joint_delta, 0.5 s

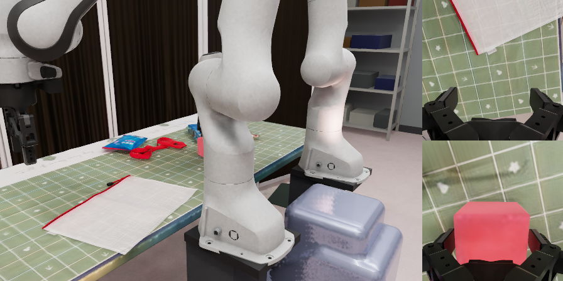R joints 3 8 14 -157 -7 164 82, 375 -126 43, 0 0 -100, -97 24 0, 85. L joints 67 -15 -23 -148 -8 135 105, 306 553 209, 2 1 -100, -99 16 -2, 85. Camera -446 832 467, 62 -72 -31, -76 -65 0

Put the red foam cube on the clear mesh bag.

R500499500500500499500500 L504489499500499475522500
